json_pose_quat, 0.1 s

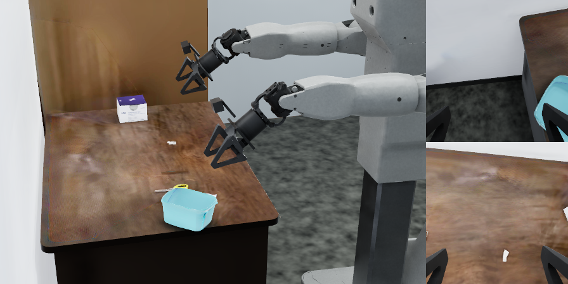R 592 -288 227, 78 -7 -62, 1 -99 12, 89. L 598 290 240, 79 8 -61, -1 -99 -15, 89. Base. Camera 838 1644 883, -16 -90 -40, -98 18 0
{"right": {"position": [0.592, -0.288, 0.227], "rotation": [0.053, 0.901, 0.033, 0.430], "gripper": 0.089}, "left": {"position": [0.598, 0.290, 0.240], "rotation": [0.064, -0.896, 0.038, -0.437], "gripper": 0.089}, "base": [0.000, 0.000, 0.000]}

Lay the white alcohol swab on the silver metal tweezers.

{"base": [0.009, 0.004, 0.000]}
